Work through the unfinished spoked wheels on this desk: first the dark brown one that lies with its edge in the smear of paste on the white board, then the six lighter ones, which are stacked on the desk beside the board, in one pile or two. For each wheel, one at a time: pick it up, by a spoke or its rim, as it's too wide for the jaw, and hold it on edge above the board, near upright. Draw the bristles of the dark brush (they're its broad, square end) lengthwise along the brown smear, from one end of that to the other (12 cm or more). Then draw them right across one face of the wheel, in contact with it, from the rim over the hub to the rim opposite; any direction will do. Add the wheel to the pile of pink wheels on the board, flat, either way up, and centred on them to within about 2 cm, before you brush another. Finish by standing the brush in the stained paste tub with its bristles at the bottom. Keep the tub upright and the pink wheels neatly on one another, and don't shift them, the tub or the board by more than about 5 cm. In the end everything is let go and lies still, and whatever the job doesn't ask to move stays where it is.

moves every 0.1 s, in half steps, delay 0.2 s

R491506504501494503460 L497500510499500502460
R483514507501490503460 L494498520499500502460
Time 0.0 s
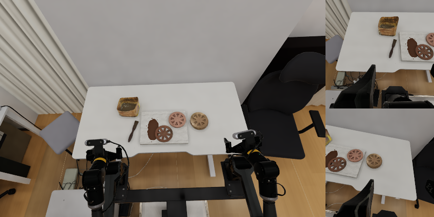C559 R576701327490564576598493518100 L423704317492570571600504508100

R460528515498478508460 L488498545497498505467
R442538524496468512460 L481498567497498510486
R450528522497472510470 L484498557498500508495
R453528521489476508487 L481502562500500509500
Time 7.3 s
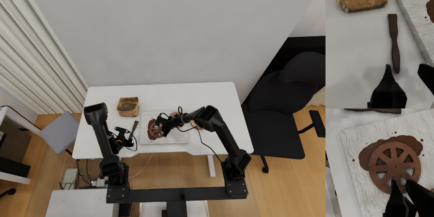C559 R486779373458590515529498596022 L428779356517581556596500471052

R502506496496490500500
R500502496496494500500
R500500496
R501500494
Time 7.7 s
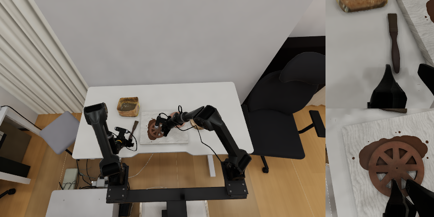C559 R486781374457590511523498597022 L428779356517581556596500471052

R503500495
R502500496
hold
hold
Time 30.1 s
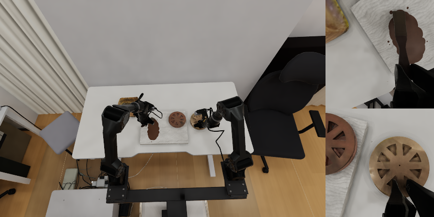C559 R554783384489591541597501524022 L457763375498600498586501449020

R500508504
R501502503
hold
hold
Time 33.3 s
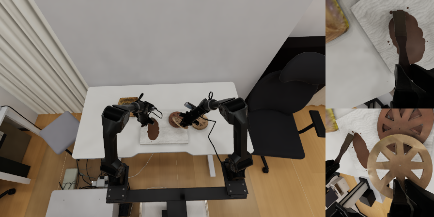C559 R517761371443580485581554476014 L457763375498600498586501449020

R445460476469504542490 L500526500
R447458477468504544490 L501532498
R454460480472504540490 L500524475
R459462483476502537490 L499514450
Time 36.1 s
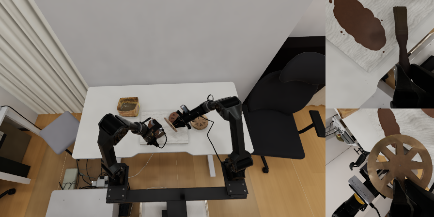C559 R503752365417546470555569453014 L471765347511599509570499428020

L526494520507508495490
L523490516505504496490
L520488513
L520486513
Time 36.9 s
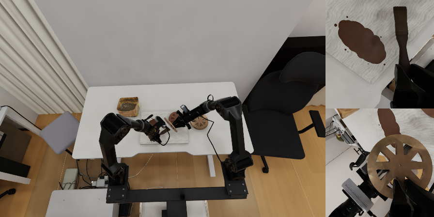C559 R503752365417546470555569453014 L476763352515598513565500424020

L512490504
L510490503
L510490503
L510492503
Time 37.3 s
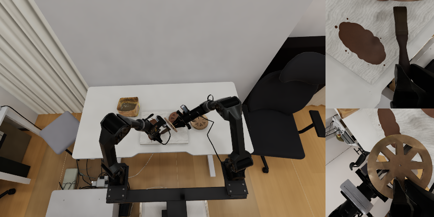C559 R503752365417546470555569453014 L477762353514598513565500424020

L510492503
L507492504
L504494502
L502496501
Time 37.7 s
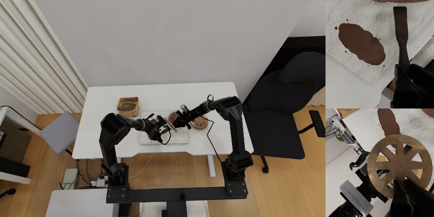C559 R503752365417546470555569453014 L478762353515598513565500424020

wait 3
L503500504
L508498506
L510486507
L509478505
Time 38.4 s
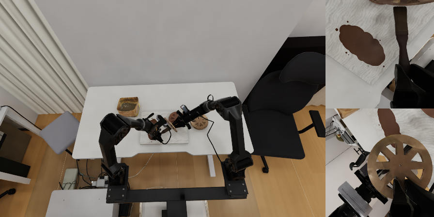C559 R503752365417546470555569453014 L478761354515598513565500424020

L504456502
L499436497
L497424496
L497422496
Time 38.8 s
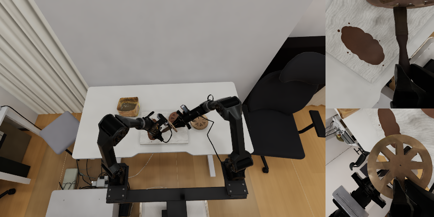C559 R503752365417546470555569453014 L478755353514598512565500424020

L497422496
L497420496
L497420496
L496420498
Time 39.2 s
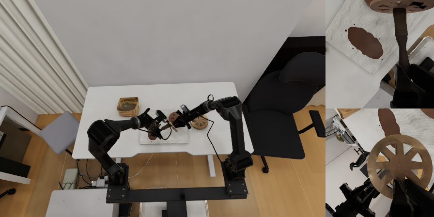C559 R503752366416546470555569453014 L477744352514598512565500424020

L477432484
L460444468
L468468474
R501504503505500496490 L466500475
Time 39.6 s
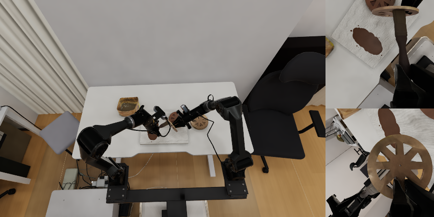C559 R503752366416546470555569453014 L475729350516598514565501424020

R503508506511502492490 L464520479
R509518514524502483490 L463534494495492506490
R511524517534500477490 L466540514495486506490
R512528520541498474490 L473544535495482506490
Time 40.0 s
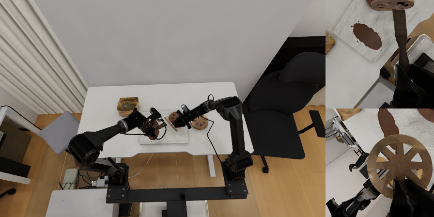C559 R504753367418550473557570456014 L469730346514598512565500424020

R515530524542498472490 L476550546491482509490
R517532523543496470490 L479552550491482509490
R517532523543494469490 L483550554494482508490
R517532524543492469490 L485550555494484508490
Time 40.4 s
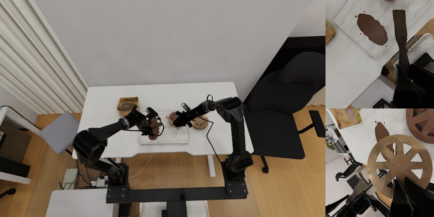C559 R505757370425564484566569470014 L465735351510599509571500430020

R518530525542492468490 L483550554494484508490
R520530526542490468490 L481552553494484508490
R520530526542488468490 L482552552495486506490
R520530526541488465490 L482554552496486507490
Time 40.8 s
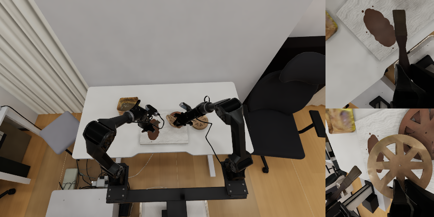C559 R508763374439579499579561490014 L463744359505600504578499437020

R520530526541488465490 L480554551496488507490
R521528529539486464490 L479556550496488507490
R521526529539486464490 L479556548497488505490
R521528529537486463490 L481554544497488505490
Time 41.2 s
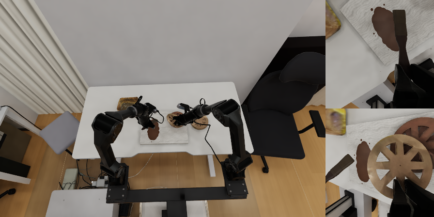C559 R510768378453588512588546508014 L461752366501600500582499442020

R523530530537484463490 L481552540497490505490
R524532528536484462490 L484544535500492504490
R523530530536484460490 L485536528500494504490
R520530531535484464490 L487528520
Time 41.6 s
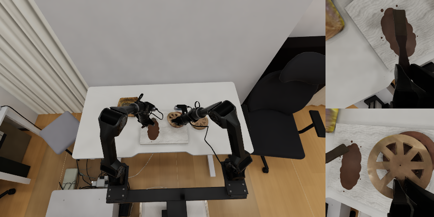C559 R513772381468591525594527523014 L459760372499600498585500447020

R516526529531486467490 L489520517
R511516526521492477490 L490516511
R507512522515496485490 L491512509
R505512516509500491490 L492510507
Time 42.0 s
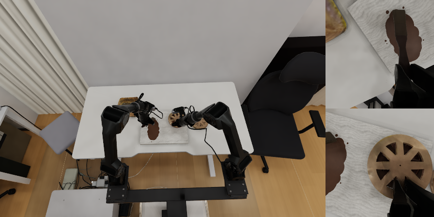C559 R515776383480591535594508533014 L458762374499600498586500448020

R504516513505500494490 L492510507
R502516513505500494490 L491510504
R502516513505500494490 L491508504
R502514513505500494490 L494508503
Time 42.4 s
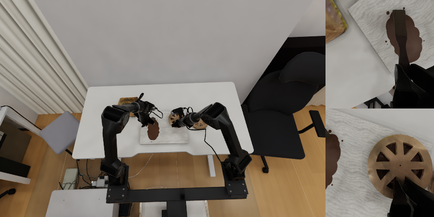C559 R516779384484591537594503534014 L458762375499600498586500448020

R502508513505502496490 L495506502
R502502510506502497490
R503502508
R505502507
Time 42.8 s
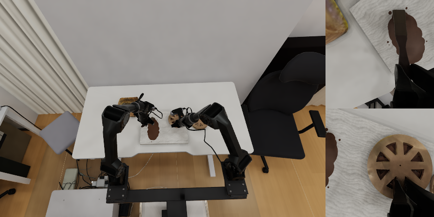C559 R515781385485591538594501535014 L457763375498600498586501449020

R505502507
R505502507
R504502505
R503500504
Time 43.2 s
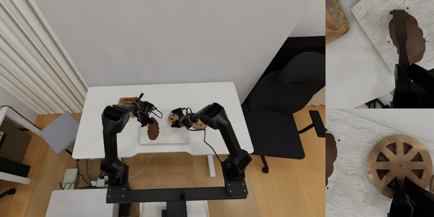C559 R516781385485591539594501534014 L457763375498600498586501449020

hold
hold
hold
R502500501500500500514
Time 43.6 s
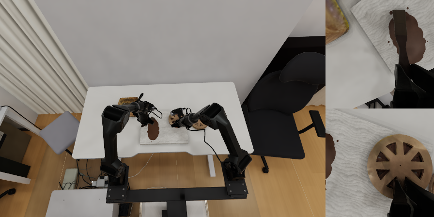C559 R516781386486591540594499534014 L457763375498600498586501449020

R500500500500500500508
R502486501
R503472499501500503500
R530468498500512504500
R557470494500524504500
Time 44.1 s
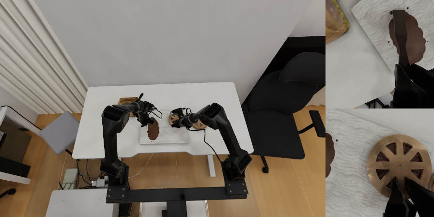C559 R516781386487591540594499534022 L457763375498600498586501449020

R580480494500532504500
R590486497501538503500
R575488499501532503500
R573488498503532504500
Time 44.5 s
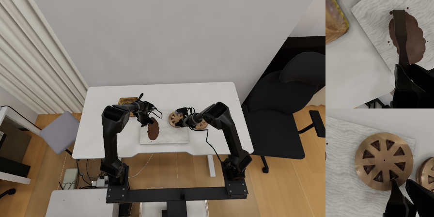C559 R527777384491591541598500520022 L457763375498600498586501449020

R579488496503534504500
R567488497503532504500
R564490499503530504500
R559492499504528505500
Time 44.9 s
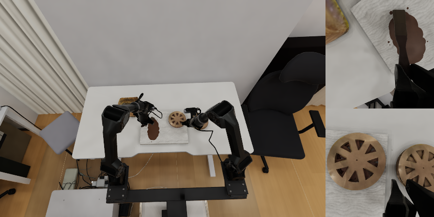C559 R539776383499590543600501501022 L457763375498600498586501449020

R557494498503526506500
R544494498503520504500
R527504500501512503500
R517510502500506500500
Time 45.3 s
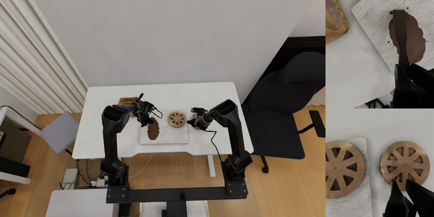C559 R547776383503590544599503488022 L457763375498600498586501449020

R512516502498506499500
R512520499
R510518503
R509516505500506500500
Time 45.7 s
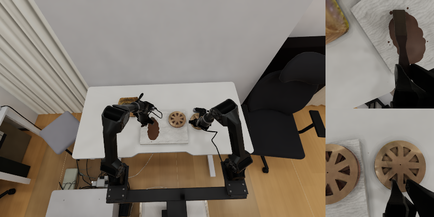C559 R549779383504590543599502485022 L457763375498600498586501449020

R508516506
R508514506498504499500
R506508505
R504502505
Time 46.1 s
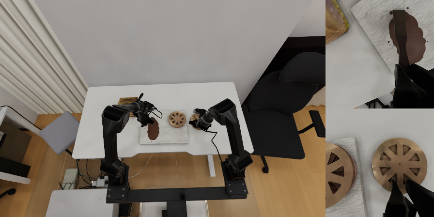C559 R550781383506590543598502483022 L457763375498600498586501449020

hold
R503502499
R503502499
hold
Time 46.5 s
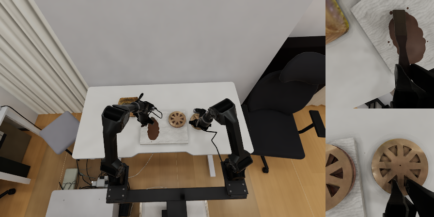C559 R550782384506590543599502483022 L457763375498600498586501449020

hold
hold
hold
hold
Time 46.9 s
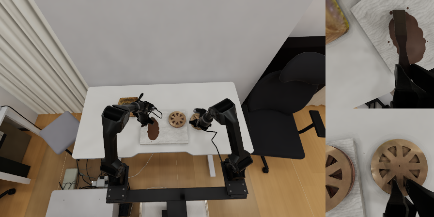C559 R551782384506590543598502482022 L457763375498600498586501449020

hold
hold
hold
hold
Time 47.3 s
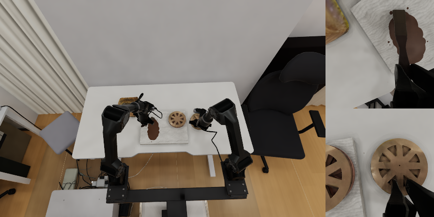C559 R551782384506590542598502482022 L457763375498600498586501449020

R504506502
R507512504501502498500
R507512504
R503512504501502498500
R502512505
R501514507
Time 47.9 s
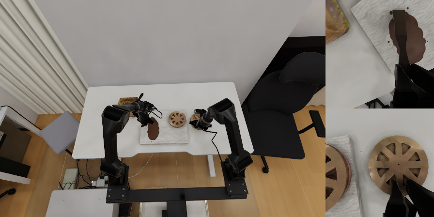C559 R551784383507591541598501481022 L457763375498600498586501449020

R503512508
R502506510
R501502507
R501500503
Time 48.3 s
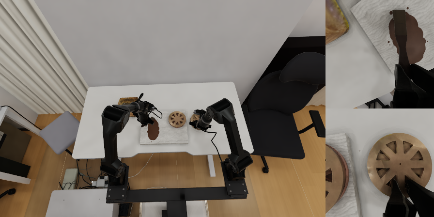C559 R552786383508591541598501480022 L457763375498600498586501449020

hold
hold
hold
hold
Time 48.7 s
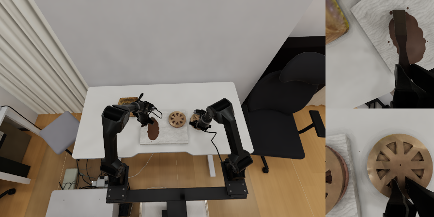C559 R552787384508591541598501480022 L457763375498600498586501449020

hold
hold
hold
hold
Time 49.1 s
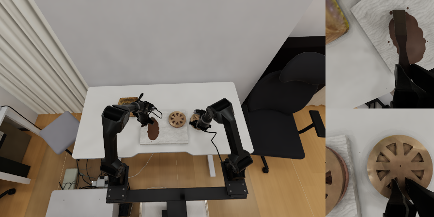C559 R552787384508590542598501480022 L457763375498600498586501449020

hold
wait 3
R500500500500502500478
R499498502500502500478
R501498503500502500486
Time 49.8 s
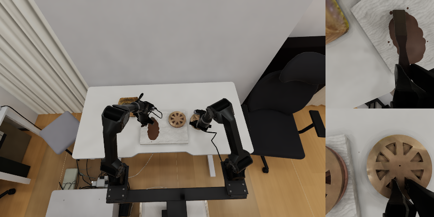C559 R552787384508590542598501480014 L457763375498600498586501449020

R501500503499502502486
R499500502499500502486
R496484500
R492468498499500506490
